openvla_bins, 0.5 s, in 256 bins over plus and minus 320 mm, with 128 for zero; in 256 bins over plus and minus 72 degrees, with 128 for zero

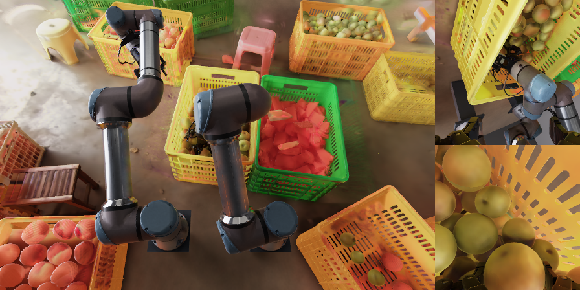R -73 58 1313, 1 77 64, -78 41 -48, 70. L -274 -297 1104, 54 83 9, 83 -52 -19, 87. Camera 1305, 2 -51 -86

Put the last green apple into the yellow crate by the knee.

128 125 125 128 128 128 86 128 128 128 128 128 128 255
